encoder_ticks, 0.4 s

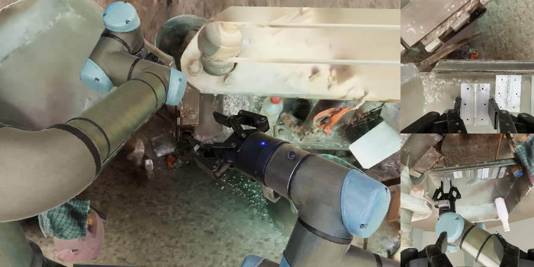R joints 71 -142 139 -118 -35 -46, 322 5 376, 53 69 -50, -75 66 11, 66. L joints 71 -66 106 -130 -90 -71, 585 199 52, -1 0 -100, -79 61 1, 40. Camera 80 -1 990, 36 2 -93, 3 -100 -1
2861,437,3632,705,1644,1520,66,2853,1295,3249,571,1023,1243,40

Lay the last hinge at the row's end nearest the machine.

2861,437,3632,705,1644,1520,66,2848,1324,3269,522,1023,1238,22
